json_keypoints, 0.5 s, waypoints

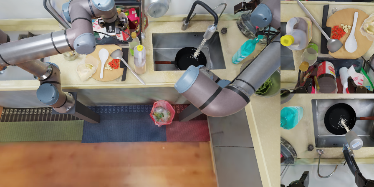R 369 -582 428, 47 -2 -88, 1 100 -1, 88. L 328 108 379, 38 1 -93, -2 100 0, 69. Camera -292 -25 1095, 31 0 -95, -2 -100 -1
{"right": {"points": [312.4, -579.7, 533.7, 368.3, -635.7, 428.7, 369.5, -528.1, 427.1]}, "left": {"points": [282.6, 106.9, 489.7, 327.1, 152.0, 378.5, 329.2, 63.4, 378.8]}}

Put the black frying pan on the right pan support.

{"left": {"points": [289.8, -98.8, 425.7, 334.0, -57.3, 315.0, 344.2, -135.0, 317.7]}}
